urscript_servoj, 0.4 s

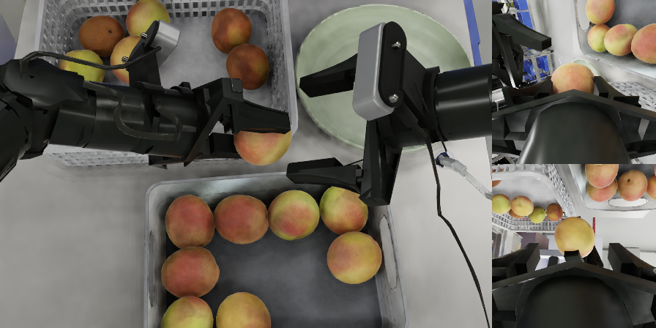R joints 11 95 -69 66 60 -102, 331 -44 180, 16 84 -52, -99 14 -6, 79. L joints -20 100 -68 -73 51 22, 338 3 154, 17 -85 -49, 6 51 -86, 50. Camera 3 1 726, 47 2 -88, 1 -100 -2
servoj([0.1932, 1.6616, -1.1976, 1.1474, 1.0437, -1.7840]) # right
rq_move(18) # right
servoj([-0.3435, 1.7424, -1.1785, -1.2693, 0.8986, 0.3842]) # left
rq_move(105) # left

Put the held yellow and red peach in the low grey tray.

servoj([0.2092, 1.6687, -1.1964, 1.1552, 1.0267, -1.7855]) # right
rq_move(14) # right
servoj([-0.3433, 1.7424, -1.1787, -1.2693, 0.9018, 0.3842]) # left
rq_move(118) # left
